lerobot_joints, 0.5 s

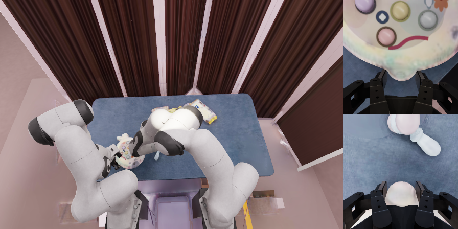R joints 45 48 5 -120 30 171 49, 356 161 80, -6 15 -99, -97 -25 2, 47. L joints 30 45 6 -160 29 207 12, 256 356 78, 7 -12 -99, -75 -66 2, 46. Camera -108 3 1327, 51 -2 -86, -3 -100 1
{"right_j1.pos": 45.2, "right_j2.pos": 47.8, "right_j3.pos": 4.9, "right_j4.pos": -120.3, "right_j5.pos": 30.2, "right_j6.pos": 170.9, "right_j7.pos": 49.1, "right_grip.pos": 55, "left_j1.pos": 30.0, "left_j2.pos": 44.5, "left_j3.pos": 6.3, "left_j4.pos": -160.2, "left_j5.pos": 28.6, "left_j6.pos": 207.1, "left_j7.pos": 12.4, "left_grip.pos": 54}

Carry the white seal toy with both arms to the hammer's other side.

{"right_j1.pos": 42.3, "right_j2.pos": 56.4, "right_j3.pos": 7.3, "right_j4.pos": -114.2, "right_j5.pos": 30.2, "right_j6.pos": 174.7, "right_j7.pos": 46.0, "right_grip.pos": 8, "left_j1.pos": 31.9, "left_j2.pos": 55.0, "left_j3.pos": 4.0, "left_j4.pos": -153.7, "left_j5.pos": 25.0, "left_j6.pos": 212.7, "left_j7.pos": 15.6, "left_grip.pos": 8}
